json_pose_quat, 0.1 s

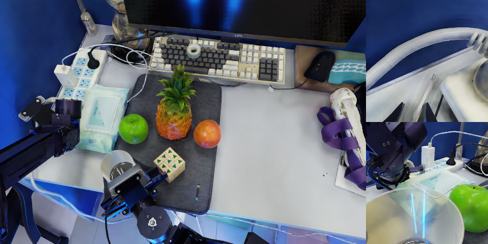R 356 135 103, 80 59 -11, 59 -81 1, 76. L 525 373 12, 47 59 -66, 82 -57 8, 19. Camera 139 -18 764, 47 0 -88, 1 -100 0
{"right": {"position": [0.356, 0.135, 0.103], "rotation": [0.203, -0.707, -0.237, -0.634], "gripper": 0.076}, "left": {"position": [0.525, 0.373, 0.012], "rotation": [0.158, -0.800, -0.434, -0.382], "gripper": 0.019}}

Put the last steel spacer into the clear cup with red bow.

{"right": {"gripper": 0.035}, "left": {"position": [0.525, 0.370, 0.009], "rotation": [0.155, -0.805, -0.431, -0.377], "gripper": 0.000}}
